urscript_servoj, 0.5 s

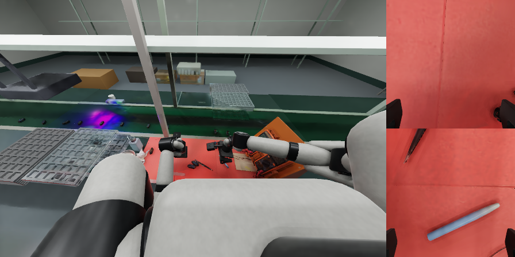R joints -30 48 -64 -117 -17 55 -52, 400 -109 97, 1 12 -99, 100 -4 1, 82. L joints 25 5 -5 -136 15 90 20, 416 156 102, 37 0 -93, 0 -100 0, 73. Torso joints 699. Base. Camera 62 61 694, 69 0 -72, 0 -100 0
servoj([-0.5159, 0.8308, -1.1151, -2.0390, -0.2971, 0.9551, -0.9087]) # right
rq_move(23) # right
servoj([0.4283, 0.0786, -0.0937, -2.3700, 0.2546, 1.5632, 0.3429]) # left
rq_move(47) # left
set_torso([0.699])
set_base([0.000, 0.000, 0.0000])

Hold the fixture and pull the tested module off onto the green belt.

rq_move(24) # right
rq_move(44) # left
set_base([0.026, -0.002, 0.0034])
